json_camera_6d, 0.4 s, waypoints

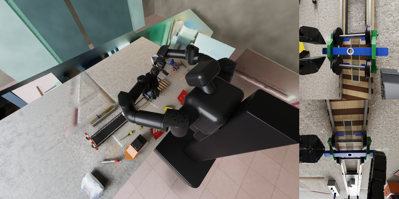R -21 -149 1167, -49 80 35, -51 6 -86, 0. L 59 -25 1092, 19 67 72, 71 -60 37, 32. Camera 996, -1 -52 -85
{"right": {"position": [-0.021, -0.149, 1.167], "rotation": [0.705, 0.597, -0.382, -0.512, 0.056, -0.857], "gripper": 0.000}, "left": {"position": [0.059, -0.025, 1.092], "rotation": [-0.678, -0.440, 0.589, 0.709, -0.602, 0.366], "gripper": 0.032}}

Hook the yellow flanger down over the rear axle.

{"right": {"position": [-0.011, -0.172, 1.157], "rotation": [0.704, 0.600, -0.380, -0.511, 0.056, -0.858], "gripper": 0.000}, "left": {"position": [0.053, -0.047, 1.071], "rotation": [-0.684, -0.449, 0.575, 0.702, -0.620, 0.350], "gripper": 0.032}}
